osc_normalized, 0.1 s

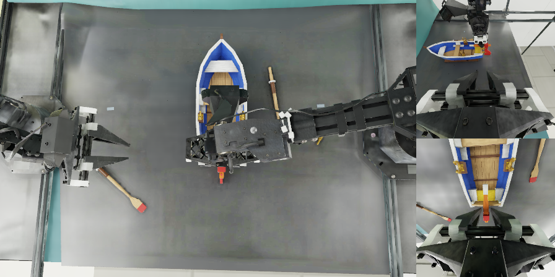R -60 -15 95, -1 1 -100, 0 -100 -1, 25. L -63 189 177, -3 -85 -53, -100 3 0, 22. Camera -149 -8 816, 18 3 -98, 2 -100 -3

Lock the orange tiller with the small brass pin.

[-0.003, 0.001, 0.015, 0.000, 0.000, 0.000, 0.33, 0.000, 0.000, 0.000, 0.000, 0.000, 0.000, 0.42]
